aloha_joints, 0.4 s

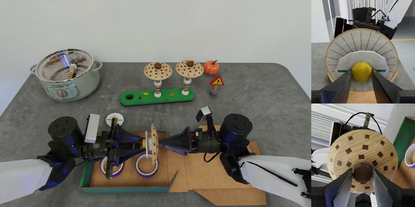R joints 14 101 40 62 -77 73, 298 -56 176, -1 100 0, 27 0 -96, 26. L joints -24 99 41 53 63 9, 295 4 175, 6 -100 -4, -100 -6 -4, 27. Camera 73 -34 605, 65 0 -76, 0 -100 0
[-0.417, 1.725, 0.707, 0.927, 1.101, 0.153, 0.30, 0.247, 1.757, 0.692, 1.076, -1.346, 1.273, 0.29]

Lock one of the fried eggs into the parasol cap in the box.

[-0.501, 1.752, 0.760, 0.932, 1.041, 0.143, 0.00, 0.244, 1.758, 0.694, 1.077, -1.351, 1.274, 0.00]
